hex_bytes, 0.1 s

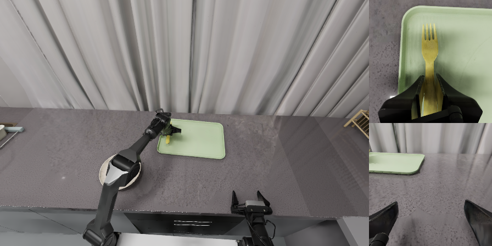R 283 735 271, 2 23 97, 100 -2 -1, 100. L -77 756 623, 6 90 43, 100 -2 -10, 15. Camera 787, 1 73 68, 100 -2 0

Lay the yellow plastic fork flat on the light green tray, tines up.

8008008008008008000007F880281D8017F77FFFFF
